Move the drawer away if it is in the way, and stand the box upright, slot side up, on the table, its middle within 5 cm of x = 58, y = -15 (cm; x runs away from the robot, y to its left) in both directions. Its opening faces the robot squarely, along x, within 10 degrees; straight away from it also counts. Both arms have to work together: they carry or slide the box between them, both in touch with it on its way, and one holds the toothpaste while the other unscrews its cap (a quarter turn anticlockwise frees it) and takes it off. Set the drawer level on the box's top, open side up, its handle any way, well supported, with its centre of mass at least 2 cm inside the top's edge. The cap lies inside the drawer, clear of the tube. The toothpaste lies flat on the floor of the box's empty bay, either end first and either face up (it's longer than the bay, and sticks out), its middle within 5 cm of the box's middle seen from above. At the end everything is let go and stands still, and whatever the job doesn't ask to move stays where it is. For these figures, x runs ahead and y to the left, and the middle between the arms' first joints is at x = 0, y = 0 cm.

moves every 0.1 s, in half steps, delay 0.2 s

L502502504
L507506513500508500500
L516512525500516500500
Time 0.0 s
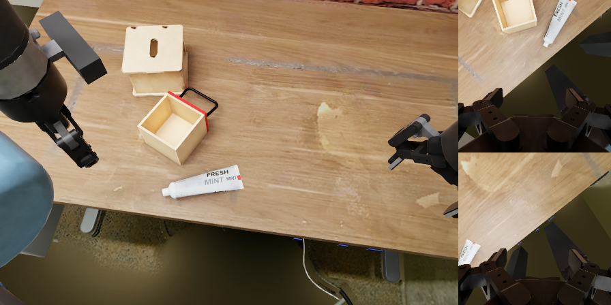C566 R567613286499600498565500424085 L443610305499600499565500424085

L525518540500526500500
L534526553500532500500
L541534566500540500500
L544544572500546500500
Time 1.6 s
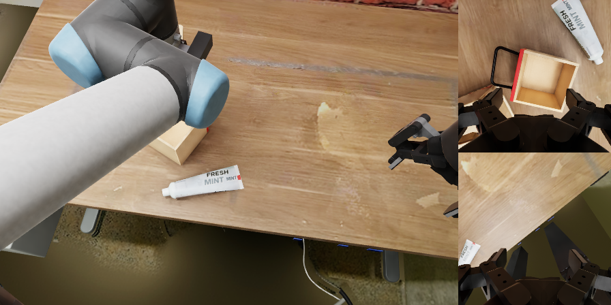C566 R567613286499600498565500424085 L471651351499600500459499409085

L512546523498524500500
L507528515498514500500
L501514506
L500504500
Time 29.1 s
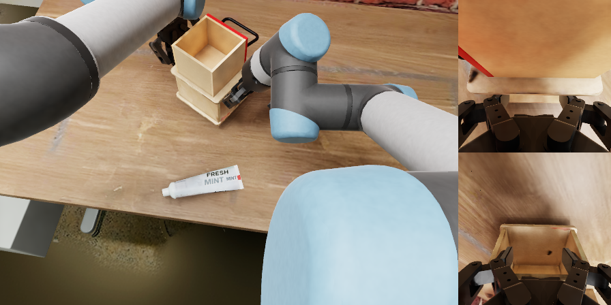C566 R505664363466589529435500424068 L478664385542584465436500423068

R520496482500514502500 L541502487498516500500
R520496482500514502500 L543502488500516498500
R519496484502512500500 L541502489500514500500
R519494484502512500500 L539504489500514500500
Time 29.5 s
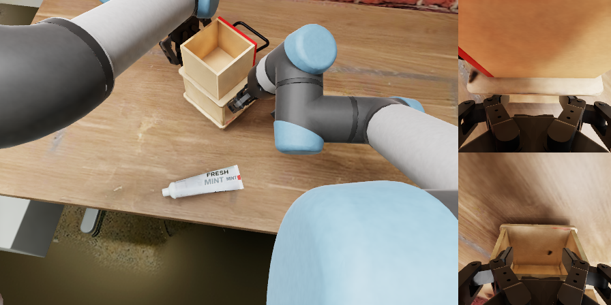C566 R508664360469589532429500430068 L484664384538584461430500429068

R521496484502514500500 L539504487498514500500
R521496484502514500500 L541504487498516500500
R521496486502514500500 L539502487500514500500
R519496486502514500500 L539502487500514500500
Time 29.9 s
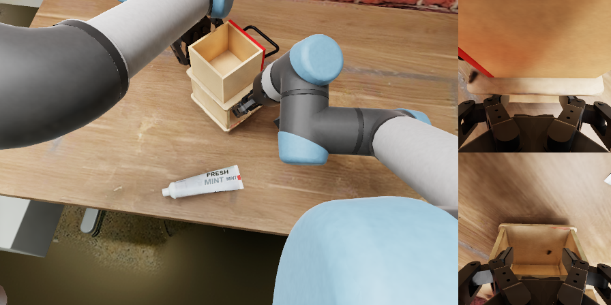C566 R512664356472589535423500437068 L490664382535584458423500436068

R519496484502514500500 L539502487500514500500
R521496484502514500500 L541502487498516500500
R521496486500512500500 L539502487498514500500
R519496486500514500500 L537502487498514500500
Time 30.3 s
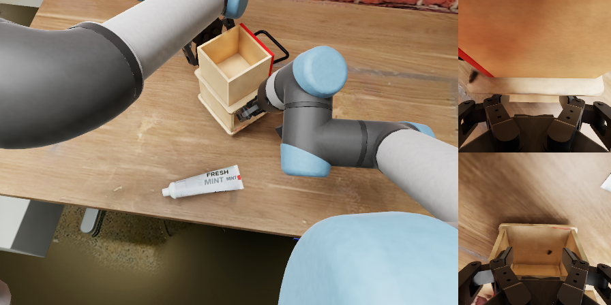C566 R515664354474589537418500442068 L495664381532584456419500441068

R519496486502514500500 L537504487500514500500
R519496484502514500500 L539504485500516500500
R519496486502512500500 L537504487500514500500
R519496488502512500500 L537502487498514500500
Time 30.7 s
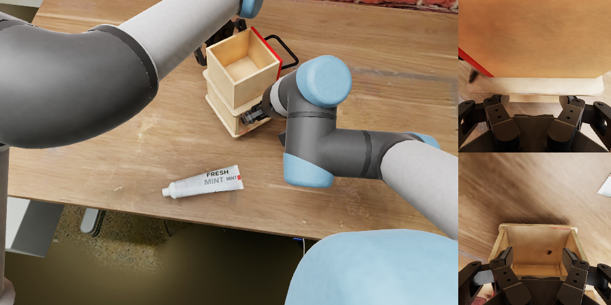C566 R518664351478589539414500450068 L500664380528584453414500448068

R521496488502514500500 L539502487498514500500
R521496486502514500500 L539502485500514500500
R519496486500512500500 L537504485500514500500
R519496488502512500500 L535504485500514500500
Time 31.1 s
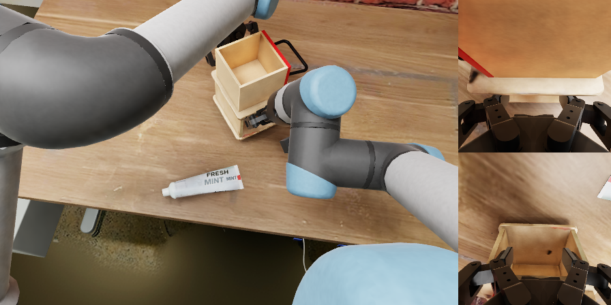C566 R521665348481589541410500456068 L506664378524584451410500455068

R519496488502514500500 L537502487498514500500
R521496488502514500500 L539502485500514500500
R519496488500512500500 L537504485498514500500
R519496488500512500500 L535504485500514500500
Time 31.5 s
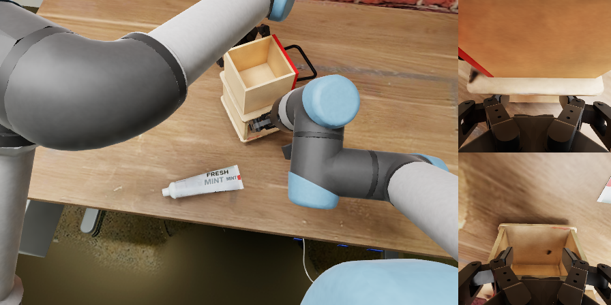C566 R524665345484589542407500464068 L511665376520584449407500463068

R519496488502514500500 L536504483498514500500
R521496488502514500500 L538504483500514500500
R519496490502512500500 L535504485498514502500
R519496490502512500500 L535504485500514502500
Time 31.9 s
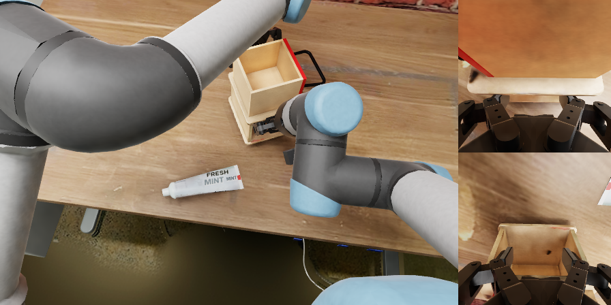C566 R527665342487589543404500471068 L517665375516584448405500470068

R521496490502514500500 L535504485498514502500
R521496488502514500500 L538504483500514500500
R521496490502512500500 L535504485498514500500
R519496490502512500500 L536504483500514500500
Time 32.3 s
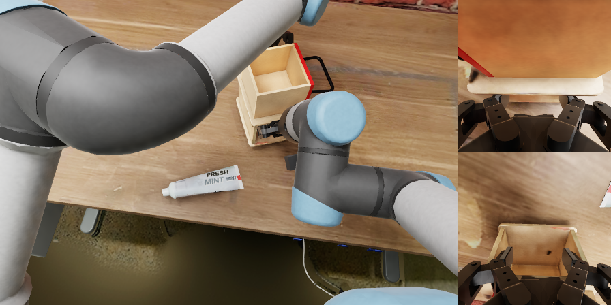C566 R530665340490589544402500479068 L522665373512584447402500478068

R521496490502514498500 L536504483498514500500
R521496490502514498500 L536504483500514500500
R519496490502512498500 L534504483498512500500
R519496490502512500500 L534504483500512502500
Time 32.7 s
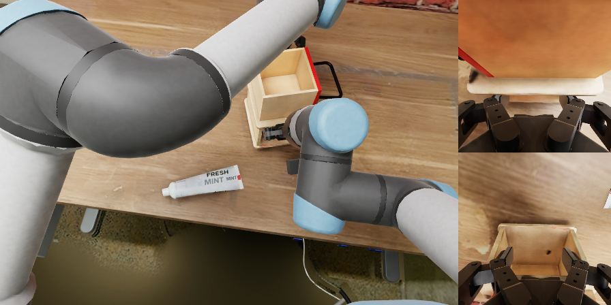C566 R533666337495589545401500487068 L528665371507584446401500487068

R519496490502512500500 L536504483498514502500
R521496490502514500500 L538504483500514500500
R519496492500512500500 L533504485500514500500
R519496492500514500500 L534504483500512500500
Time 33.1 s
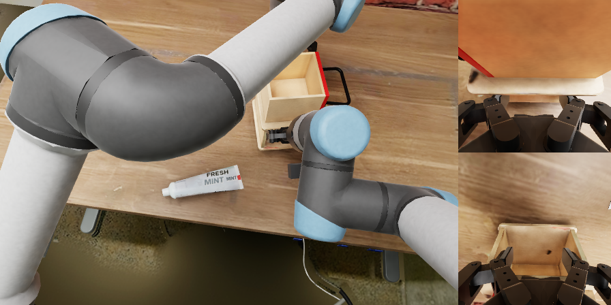C566 R536666335498589545400500495068 L534666369503584446400500494068

R519496492502512500500 L534502483498514502500
R521496490502514500500 L536504481498514500500
R521496490502512500500 L534504483500514500500
R521498490500514500500 L534506483500512500500
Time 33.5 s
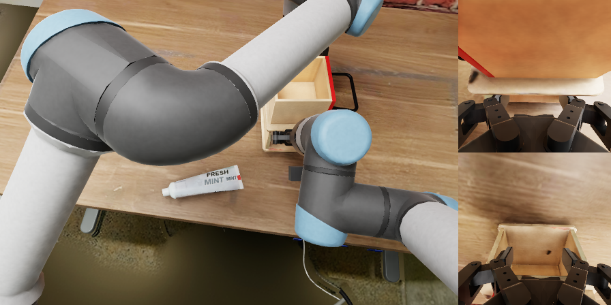C566 R538666334501589545400500501068 L538666367499584446400500501068

R521500492502512498500 L534506483500512502500
R521500492502514498500 L534508481498514502500
R519500492502512500500 L532508483498514502500
R515504493500510500500 L523508486498510500500
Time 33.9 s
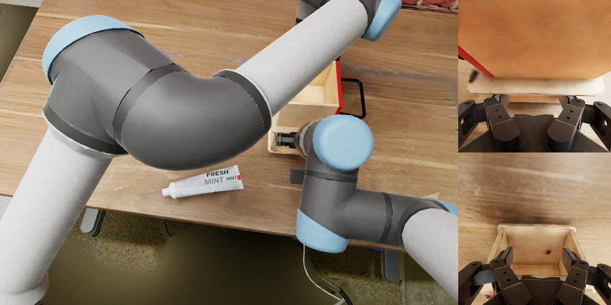C566 R541666332504589545400500509068 L543666365495584446400500508068

R512506497 L515510489
R508508499 L507512493
R506506500 L505510492
R504506500 L503510492
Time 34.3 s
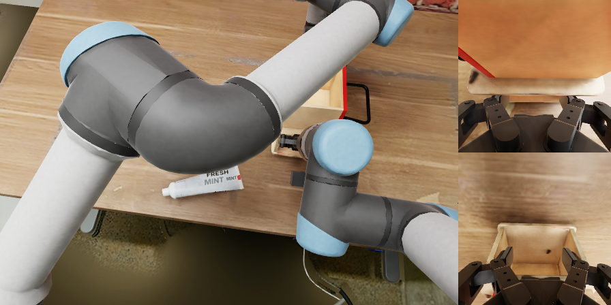C566 R543667331506589545401500513068 L547667364493584446401500513068

R504506500 L503510492
R504506496 L504508498
R503504490 L504508502
R503504488 L505508506
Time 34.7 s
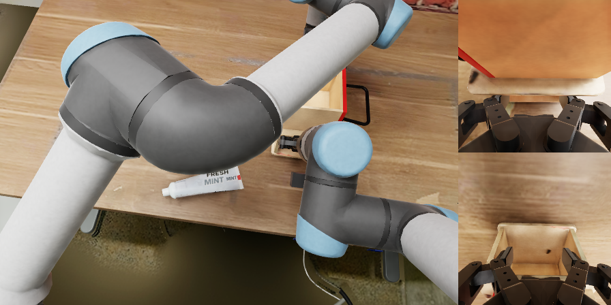C566 R543668330506589545401500514068 L547669364493584446401500513068

R503502488 L503506506
R501500482 L503502516
R500496474 L500500522
R496492470498498498500 L498494528502496502500
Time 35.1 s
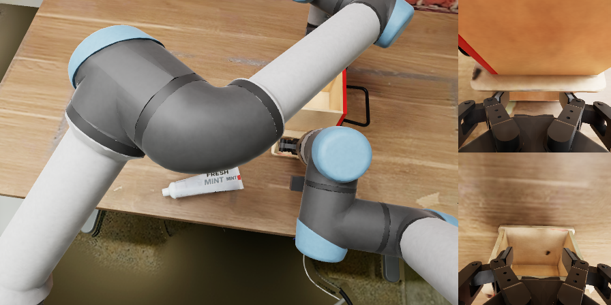C566 R543669328506589545401500514068 L548669365493584446401500514068

R496488472496494496500 L494492526504490502500
R492486473493488493517 L486486521506482502517
R490484477491484491517 L483484517508478503517
R486482479489480489517 L479480514508476503515
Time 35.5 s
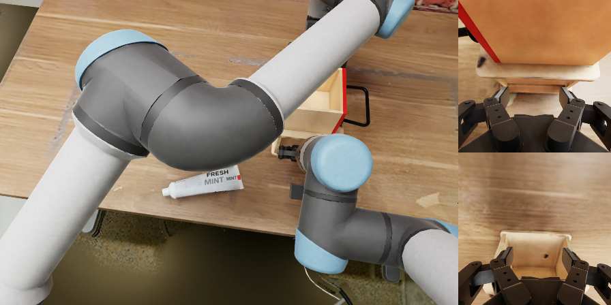C566 R542667324507589544401502511068 L548668369494584447400499510069

R486480481491478487505 L481478512508476501500
R485478483491478487500 L479478512508474501500
R487478483491478487500 L479476510510474501500
R487478485489480487500 L479476512510474503500
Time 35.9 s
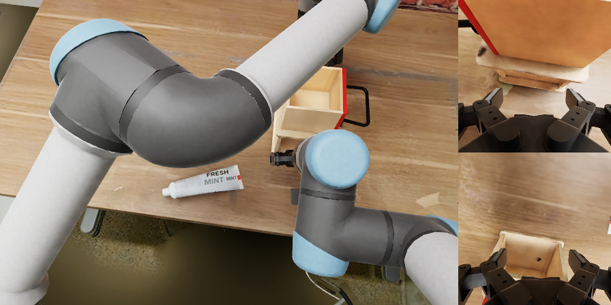C566 R539664320508592539401510497085 L545664372502587451400498493085

R487478483489478487500 L479476512510474503500
R485478485489480489500 L479476512508474503500
R485478485491478489500 L479476512508474501500
R485478485491480489500 L479474512508474501500
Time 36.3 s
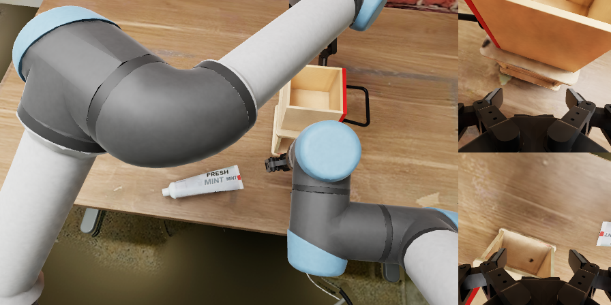C566 R536660317509593534402515485085 L542661373507589456402497479085

R487476485491478487500 L479476512510474501500
R487476485489478487500 L479476510510474503500
R487476485489478487500 L479476510510474503500
R485478483489478487500 L479476512508474503500
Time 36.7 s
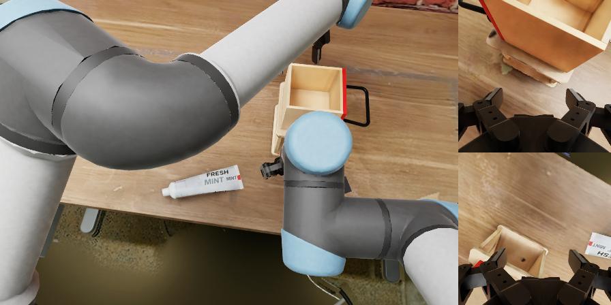C566 R534657314512595530407521471085 L539657375513592462407498464085

R485478483491480487500 L477476512508474503500
R491486489495486492500 L483484509506484500500
R498492498498494496500 L490492503504492500500
L496498502
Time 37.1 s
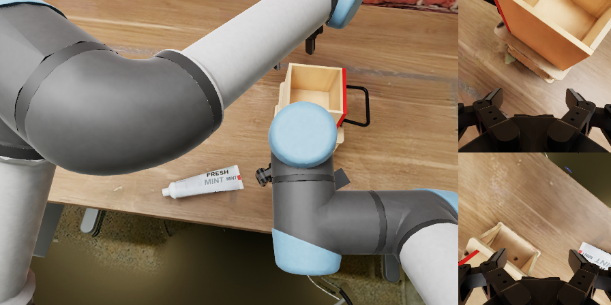C566 R531653311515596525413525458085 L536653377517594469414499450085

L496498502
L496498502
L496498502
hold
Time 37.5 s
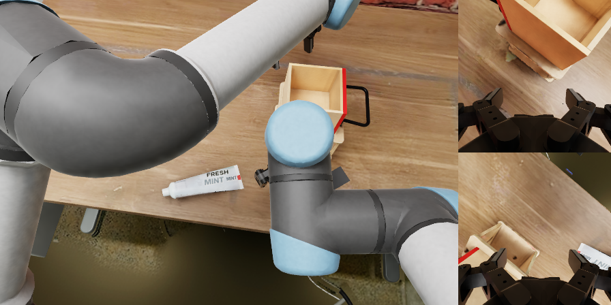C566 R530653311516595525414526456085 L535653377518594470414500448085

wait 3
L467478509500498498500
L385426527503490490500
L278362536506482480500
L321392523505484482500
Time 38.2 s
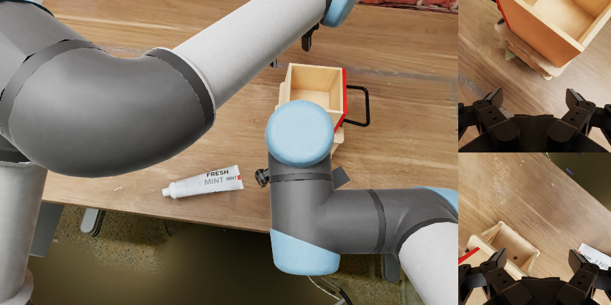C566 R531653311516595525414526456085 L531650378519594471415501447085

L289378505508482481500
L269372481512480479500
L295388481509482483500
L340414469509486487500
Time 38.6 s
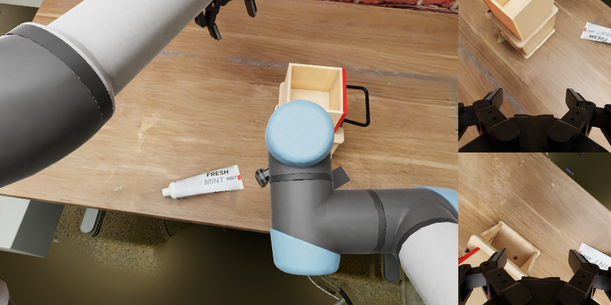C566 R531653311516595525414526456085 L495628382532592478422512439085

L396446473507490491500
L414456475507492493500
L481490492
hold
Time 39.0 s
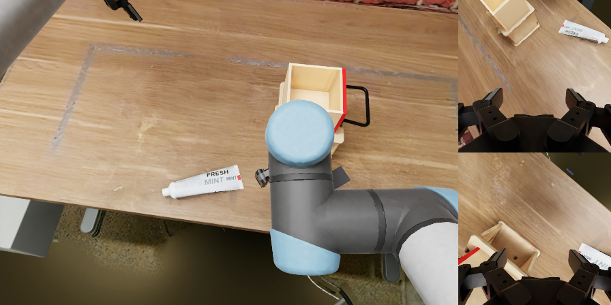C566 R531653311516595525414526456085 L465612377542590487430523433085

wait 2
R490504501496494498500
R461512509485474489500
R420528519470446473500
R376544524457420460500
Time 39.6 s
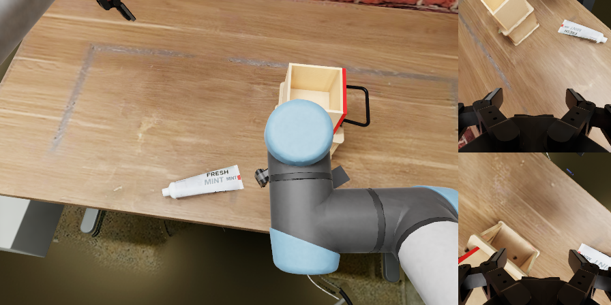C566 R530653312516596524415526454085 L464611377542590488430524432085

R340558517450402450500
R317564505448392446500
R308568490448392444500
R319568477454400446500
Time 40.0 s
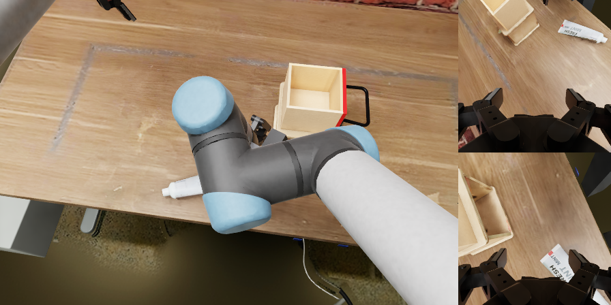C566 R508660315532594511456525414085 L464611377542590488430524432085

R348558469464418455500
R400542472476446470500
R453522484489476487500
R487510493496494496500
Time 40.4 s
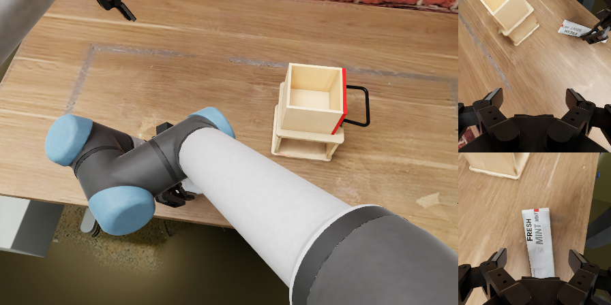C566 R478670312554583513517504402085 L464611377542590488430524433085

R498506496
R498506496
R498506496
R498506496
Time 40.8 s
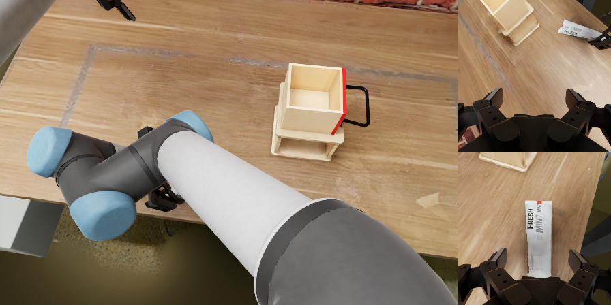C566 R474672311556582514523500403085 L464612377542590488430524433085

R498504496
R500504496
hold
hold
hold
